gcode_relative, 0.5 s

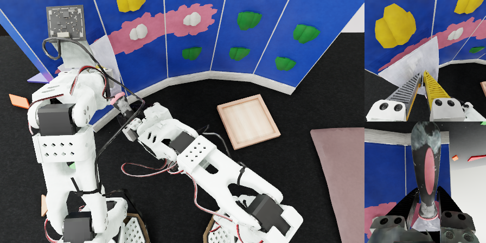R 196 95 151, 60 61 -52, -71 71 1, 20. L 220 112 249, 78 3 -63, 4 -100 -1, 0. Camera -12 3 573, 42 -3 -91, -1 -100 2

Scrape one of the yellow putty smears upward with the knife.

T1 G91 G1 X7.7 Y4.3 Z0.0 A-0.4 B0.2 C0.1 S0.0
T2 G91 G1 X11.3 Y12.5 Z-2.8 A0.1 B-0.6 C1.4 S0.0
